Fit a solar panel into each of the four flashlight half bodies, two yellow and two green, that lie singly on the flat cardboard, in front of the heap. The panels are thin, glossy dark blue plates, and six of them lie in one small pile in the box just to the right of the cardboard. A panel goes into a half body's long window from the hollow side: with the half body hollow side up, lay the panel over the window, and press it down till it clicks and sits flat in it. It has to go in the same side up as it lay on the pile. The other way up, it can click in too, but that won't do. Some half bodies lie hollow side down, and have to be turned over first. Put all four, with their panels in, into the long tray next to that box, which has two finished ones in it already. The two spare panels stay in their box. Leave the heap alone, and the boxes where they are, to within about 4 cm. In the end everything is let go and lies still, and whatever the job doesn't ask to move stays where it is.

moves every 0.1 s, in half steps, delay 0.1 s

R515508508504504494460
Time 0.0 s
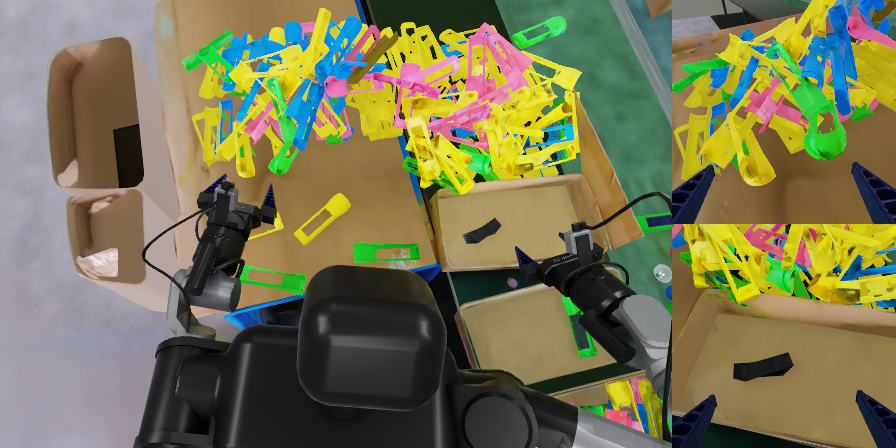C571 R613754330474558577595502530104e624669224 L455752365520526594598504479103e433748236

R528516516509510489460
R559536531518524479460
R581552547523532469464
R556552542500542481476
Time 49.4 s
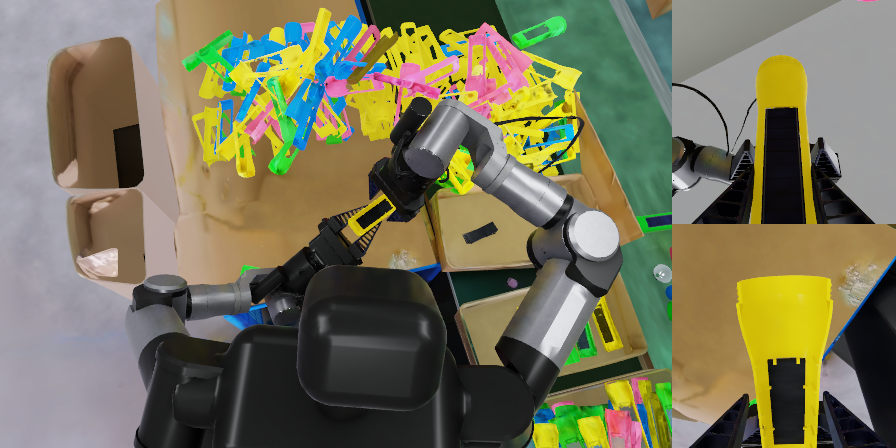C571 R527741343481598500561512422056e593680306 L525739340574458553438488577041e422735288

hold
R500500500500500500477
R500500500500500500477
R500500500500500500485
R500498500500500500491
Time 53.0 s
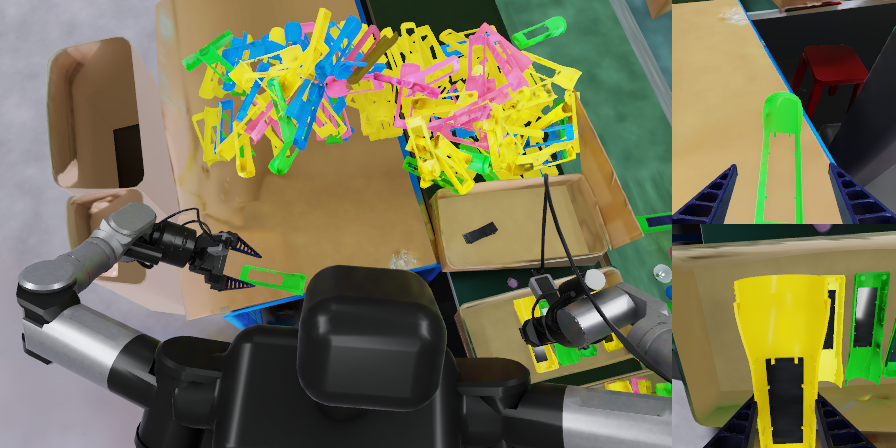C571 R612771280499600505598500522042e619647242 L459780318585550483484494402069e389696284

R500516500 L486510503510506505500
R501506497 L494504502
hold
hold
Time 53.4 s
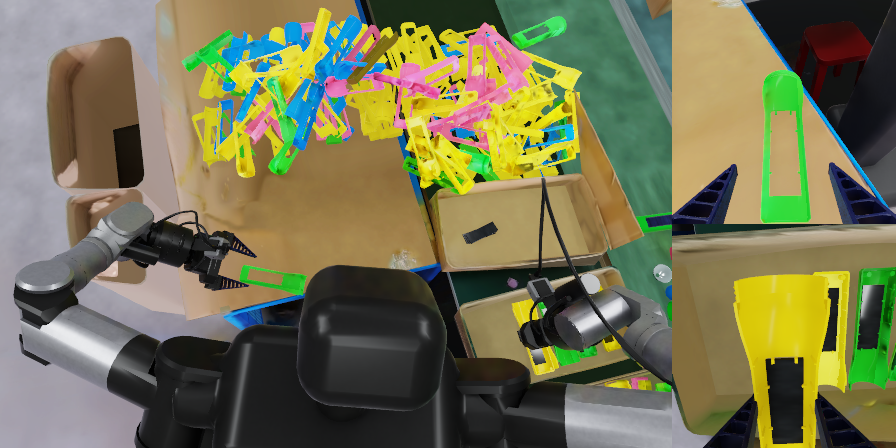C571 R612775279499600504598500522042e621650244 L456782318583554483480500402069e389696284

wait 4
R500518500 L513516496
R500536500 L527530493
R497568499 L532542489
R499590498 L526548489498498501500
R497588497 L515538493
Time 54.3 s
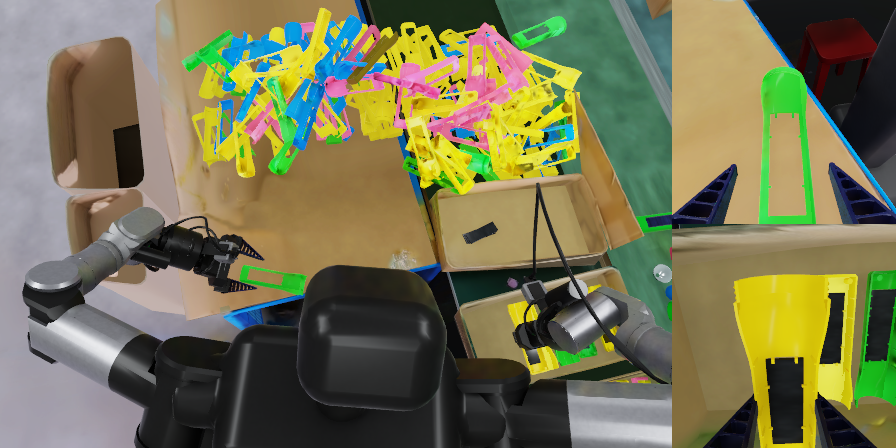C571 R612785280499600505598500522042e624658247 L461788318583554484481501402069e391699285

R501576497 L507524496
R502560499 L502512499
R501548497 L501506497
R500532500
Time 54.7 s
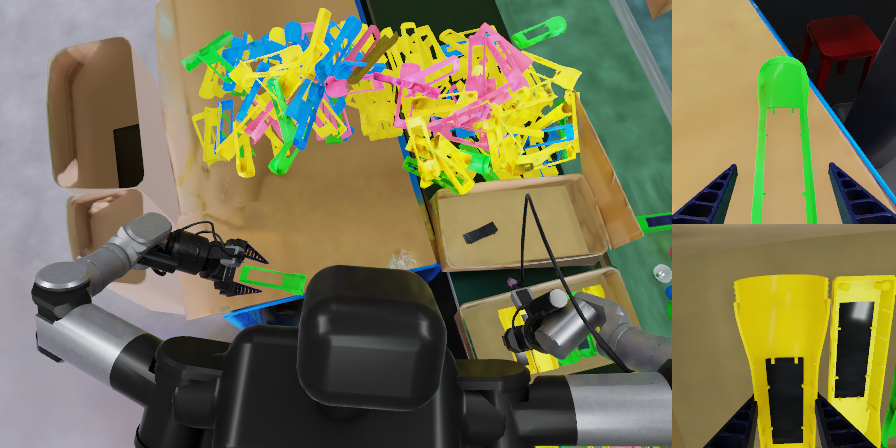C571 R612798279499600504598500522042e627670251 L462792317583554484481500402069e392703285

R499520498
R500508500
hold
hold
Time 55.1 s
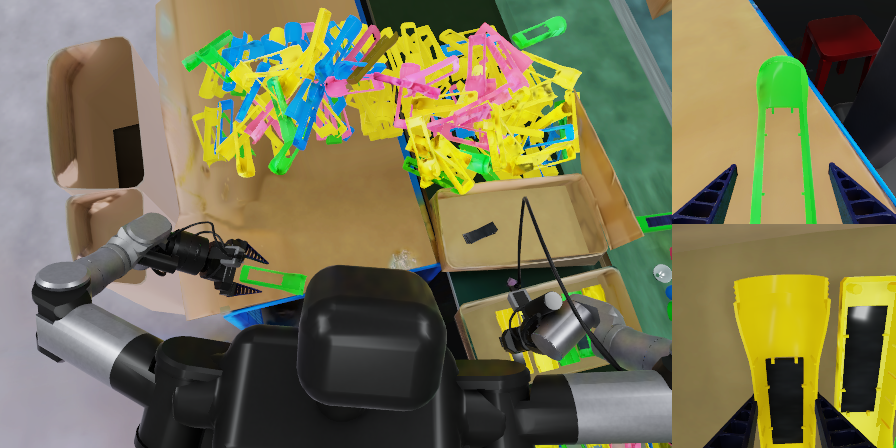C571 R612803279499600504598500522042e628674252 L462792317582554484481500402069e392703285

hold
R500500500500500500514 L500500500500500500463
R500500500500500500510 L500500500500500500463
R500500500500500500506 L500500500500500500476
